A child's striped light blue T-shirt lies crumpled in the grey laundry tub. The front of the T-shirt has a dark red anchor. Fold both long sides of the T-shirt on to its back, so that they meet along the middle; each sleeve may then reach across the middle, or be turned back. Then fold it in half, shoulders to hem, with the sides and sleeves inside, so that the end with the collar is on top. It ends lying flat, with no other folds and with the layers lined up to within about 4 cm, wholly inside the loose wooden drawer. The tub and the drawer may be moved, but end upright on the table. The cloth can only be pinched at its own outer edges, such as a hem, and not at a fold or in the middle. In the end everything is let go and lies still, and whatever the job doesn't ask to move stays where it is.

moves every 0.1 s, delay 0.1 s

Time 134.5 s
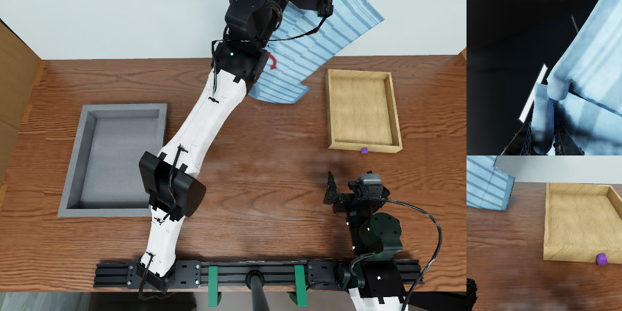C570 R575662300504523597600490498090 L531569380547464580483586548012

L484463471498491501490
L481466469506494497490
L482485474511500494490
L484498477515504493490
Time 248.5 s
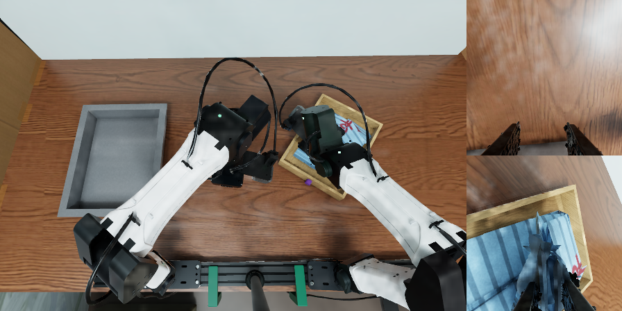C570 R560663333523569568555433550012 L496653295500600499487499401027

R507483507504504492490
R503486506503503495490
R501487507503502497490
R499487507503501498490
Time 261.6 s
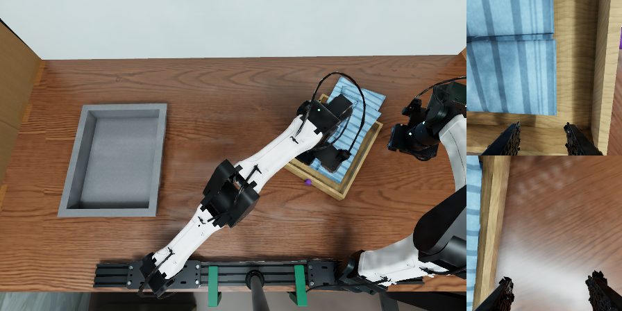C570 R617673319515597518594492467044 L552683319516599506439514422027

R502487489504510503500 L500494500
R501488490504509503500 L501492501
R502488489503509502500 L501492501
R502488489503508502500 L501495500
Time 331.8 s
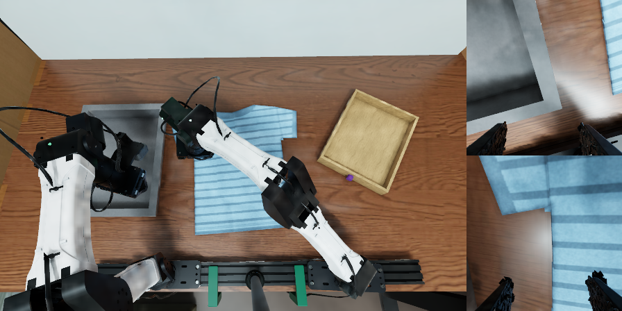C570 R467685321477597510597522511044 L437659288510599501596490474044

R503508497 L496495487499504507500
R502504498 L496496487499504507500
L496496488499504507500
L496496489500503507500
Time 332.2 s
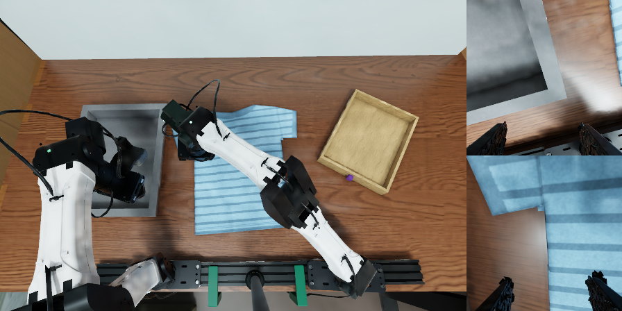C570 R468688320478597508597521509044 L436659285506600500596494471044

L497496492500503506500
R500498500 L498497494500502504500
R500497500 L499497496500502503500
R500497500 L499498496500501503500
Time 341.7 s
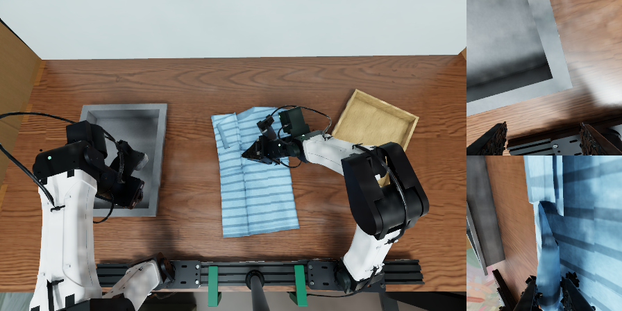C570 R505688320417555503555583503011 L435658282500600500595500469044

R498494506
R498494506
R499495504
R499497503
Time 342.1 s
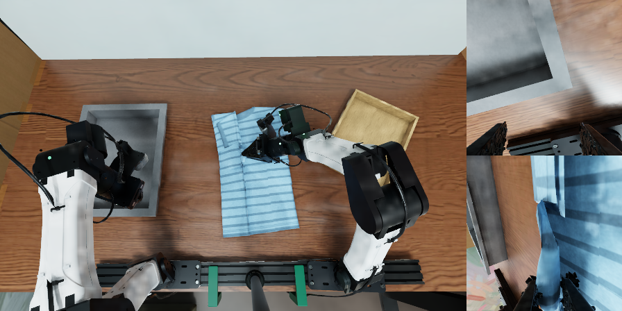C570 R505686321416554503554584505011 L435658282500600500595500469044

hold
hold
hold
hold
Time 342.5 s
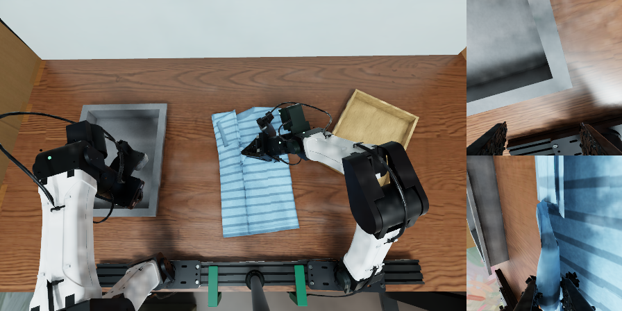C570 R505686322416554503554584505011 L435658282500600500595500469044

hold
R500500500500500500525
R500501500500500500525
R500501500500500500518
hold
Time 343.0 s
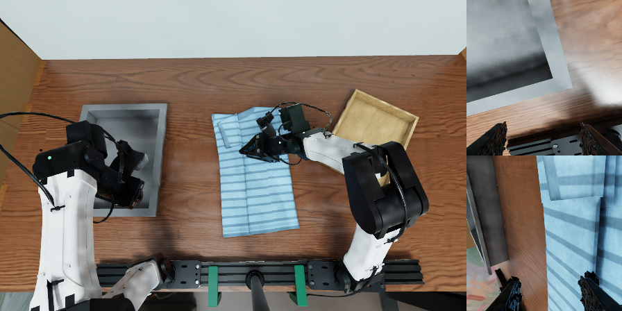C570 R505686321416554503554584505035 L435658282500600500595500469044

hold
hold
R505488500499503496500 L514503506500499499500
R510475501499506492500 L528505512500497499500
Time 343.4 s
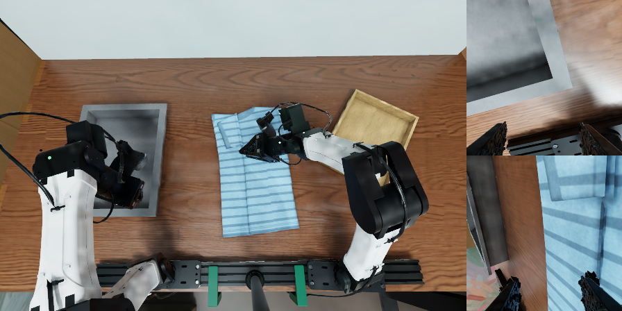C570 R505686321416554503554584504035 L435658282500600500595500468044

R514462504501508489500 L538507514500495498500
R511459511506507491500 L527507512500492498500
R519466517508508491500 L526509513499490497500
R529479515504509488500 L530510516499490498500
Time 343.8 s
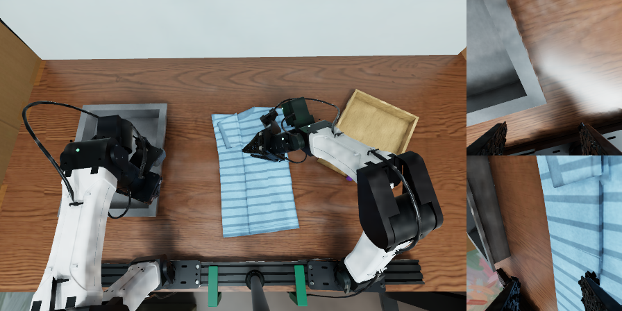C570 R508679320421561504561579498035 L446658286502600501595499468044

R538484514502510486500 L538511519499491497500
R528484514506507489500 L527508514500491498500
R528483516508506489506 L527506515500491498500
R532486514506507488506 L531506519501491498500
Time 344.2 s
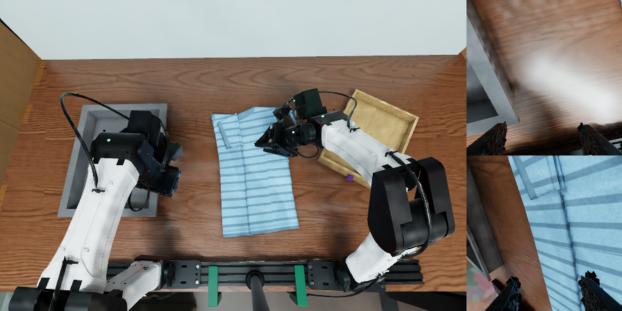C570 R518677323429570508570571490037 L456661289503600500596497472044

R539488516505508486500 L538507523501491498500
R531488514506506488500 L528502520502491498500
R530488514506506488500 L529500521503491498500
R533488513505506487500 L533501523503491498500
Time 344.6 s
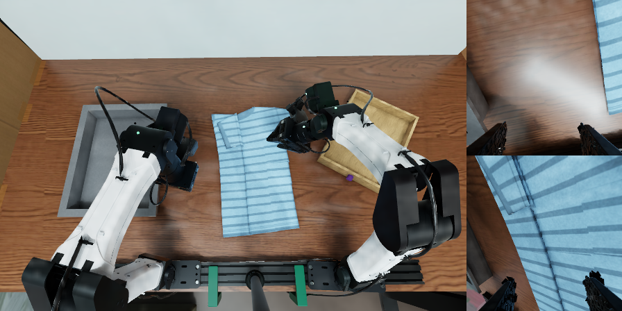C570 R528676327438578511576563484040 L466664293505600499597495477044

R540488515504508485500 L540503526503492498500
R532488513505506488500 L529503521502492498500
R532490513505506487500 L529502521503492498500
R535492511503506486500 L534502523503492498500
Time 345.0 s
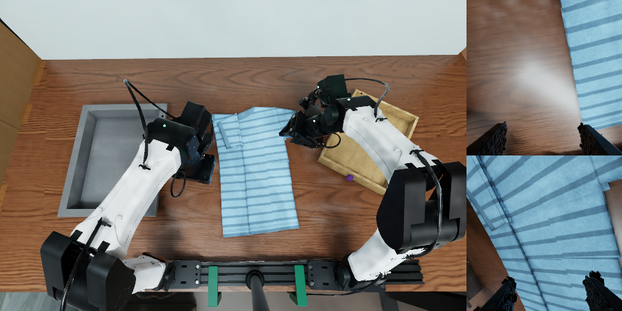C570 R537675330448584515581554479040 L477666297506600500598494481044

R541492514503508484500 L541503526503492497500
R533494512503506487500 L530503521502493498500
R533497511501506486500 L530503520502492498500
R536499510500507485500 L535503523503493498500
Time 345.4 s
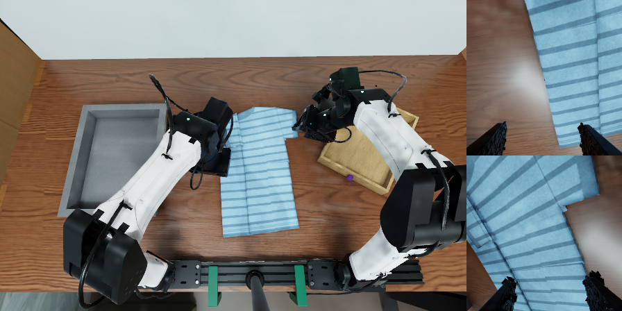C570 R547673333458589519585546474040 L487668302507600501599493486044

R542500513500508484500 L542505526503493497500
R534502509499507487500 L531504520502494498500
R535502509499507486500 L531504520502493498500
R537502509499507485500 L535504523503493498500
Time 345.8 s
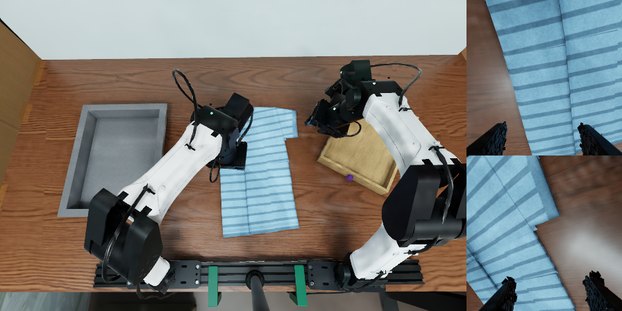C570 R557672337470593521588536468040 L498669307509600502599492490044

R543502511499508483500 L543506525503493497500
R535502508499507486500 L532506520502494498500
R534506508498507486500 L531505520502493498500
R536510508498507485500 L535505523502493498500
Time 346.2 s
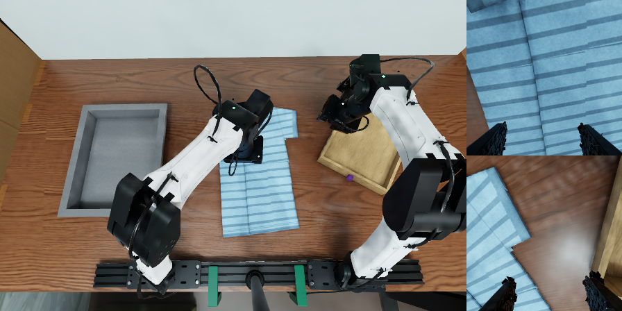C570 R567673340481596522588526461040 L508671312510599504599490494044

R541512510498509483500 L542507524502493498500
R534510506498507486500 L531508517501494499500
R531514506498508485500 L529511516501494499500
R531520507499508484500 L532513519501493499500
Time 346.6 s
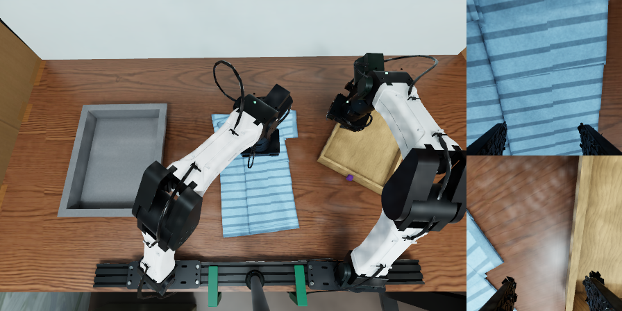C570 R576677343493598520588515456040 L520673317513599506599487499044

R532525508499510483500 L536516521501493499500
R528521504498509486500 L528516515501495500500
R520513499498507490500 L520517512501495500500
R514505498499505493500 L517516512501495499500
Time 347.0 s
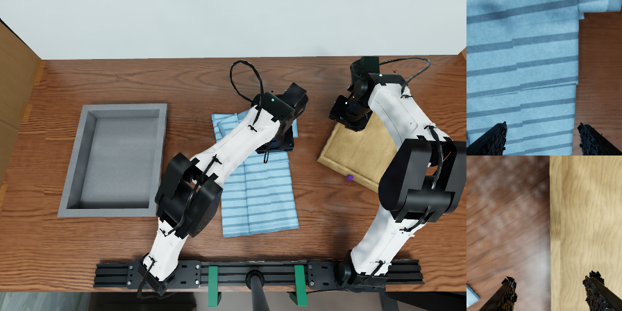C570 R582683345505598519587505451040 L529677321514599506599486503044

R510502498500504494500 L517517513502495499500
R509502498500504495500 L516517512502496499500
R508502498500503496500 L514515511502497500500
R507502498500503496500 L512512511502498499500
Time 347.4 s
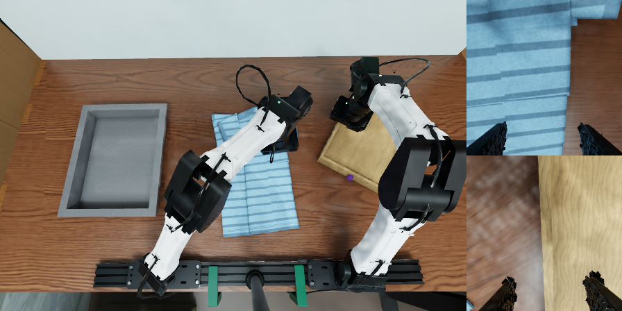C570 R584683346508598519587503450040 L533681322514599506599485506044

R506502497499503497500 L511510511502498499500
R504502496499502498500 L511510510502498500500
R502502496 L511511511502498500500
R501503496 L511512510502498500500
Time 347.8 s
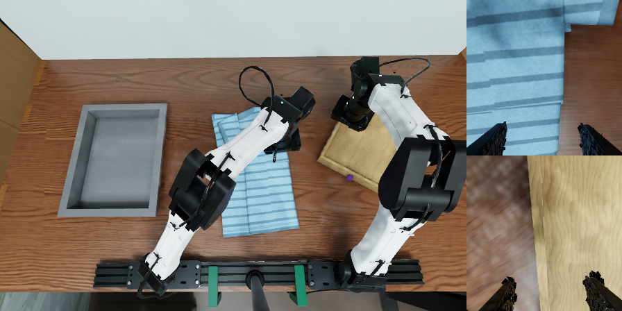C570 R585683346511598519585501448040 L535683324515599507599485508044

L508510509
L507507508
L506505508
L506505508
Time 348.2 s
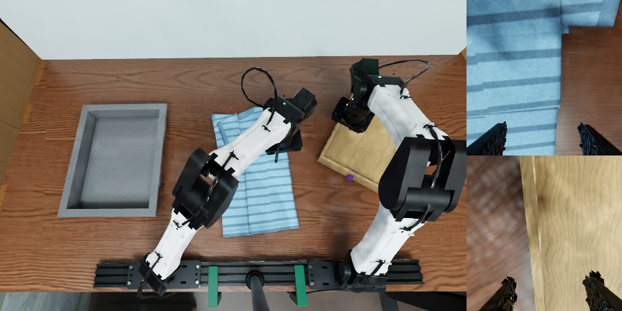C570 R586684345511598518585500448040 L536685324515599507598485509044

R499498501 L506505508
R499498501 L506505508
R499498501 L503505505
R499498501 L501503504
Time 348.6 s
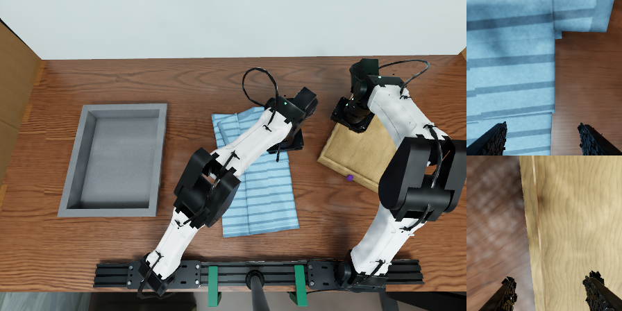C570 R586684345511598518585500448040 L538685325516598508598484509044

R499498501 L500501503
R499498501 L500500502
R499498501
hold
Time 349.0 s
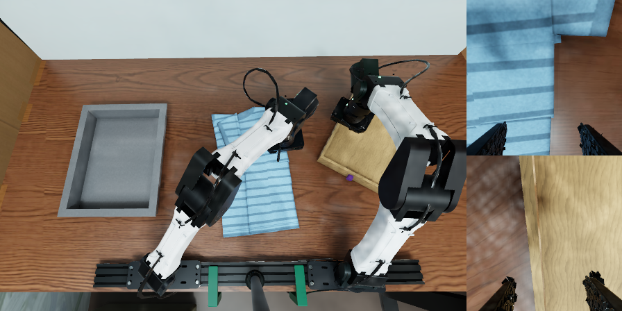C570 R586684345511598518585500448040 L538686326515598508598484509044

R499498501
R499498501
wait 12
R499505501 L504508503500498500500
R498511502 L508516507500497500500
R498511501 L507515506500497500500
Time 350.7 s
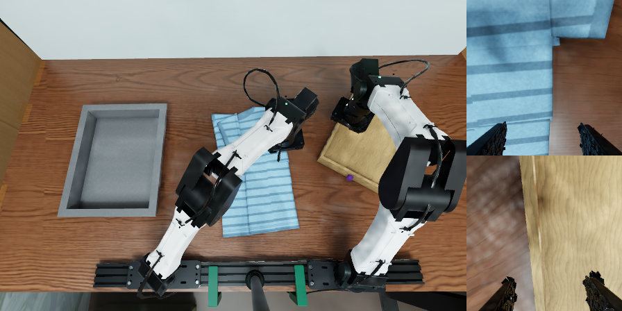C570 R586684345511598519585500448040 L539687326515598509598484510044

R497518498 L503515504
R496525496497500500500 L502512503
R497525494496500500500 L500509501
R496529491494500500500 L496514497
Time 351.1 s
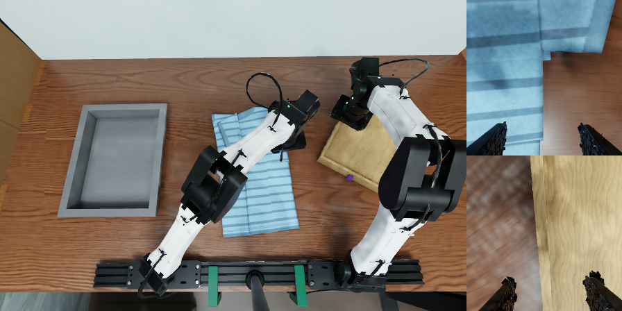C570 R586684348512597523585502448040 L541691329517598511598482511044

R495531492494500500500 L494518495498499503500
R495534491494500500500 L494519494497499503500
R494533490493500500500 L494516495497499503500
R495528489493500500500 L493516494498500502500
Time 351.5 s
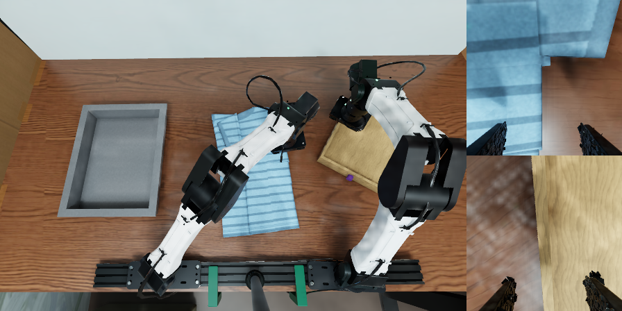C570 R586687349512596524585503448040 L541693329517598511598482512044

R495524490494500500500 L493515493
R496523490494500500500 L491515492498500503500
R496523490494500500500 L492511492498500502500
R496522491494500500500 L492510492498500502500
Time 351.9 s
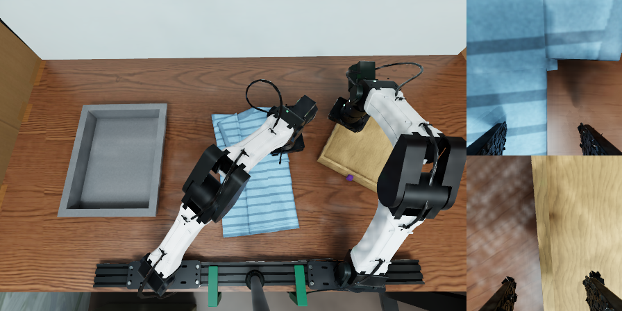C570 R586688348511597523585502448040 L541696329517598512598482512044

R497519492495500500500 L492510492497500503500
R498511495 L492510492497500503460
R500504498 L492510492497500503460
L494509492497500502479
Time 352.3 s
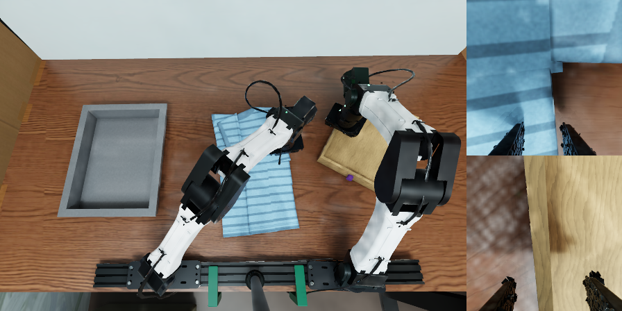C570 R584693346511598518585500448040 L540697329516598512598482512017

L494508493497500502489
L494507493497500502489
L494507493497500502489
L495507493497500502490
L495507493497500502490
L494507493497500502490
L495507493497500502490
L495507493497500502490
L495507493497500502490
L495507493497500502490
L494507493497500502490
R500499500500500500460 L494492494498501495490
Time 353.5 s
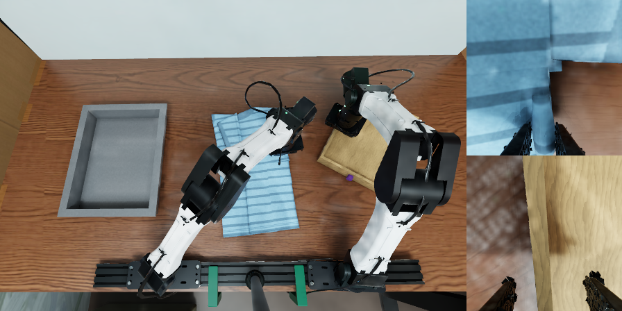C570 R585694346511598518585500447040 L540697328516598512598482512012

R500499500500500500460 L493477493499501489490
R500499500500500500485 L494472493498501488490
R501499500500501500493 L493459496499501485490
R501499500500501500493 L493446502503500480490
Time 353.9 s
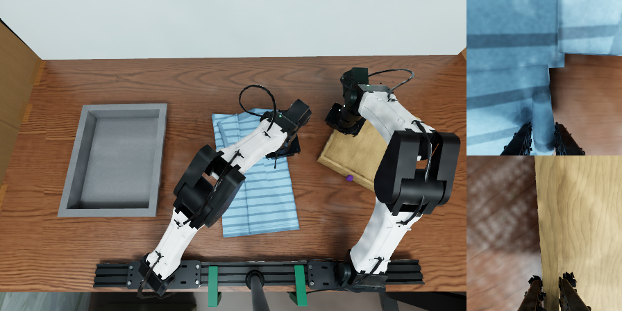C570 R584694346511598519585500448008 L539696325522597510596477512012

R501499500500501500493 L494443504504501481490
L491440503504501480490
L488443502504502480490
L486449499503502481490
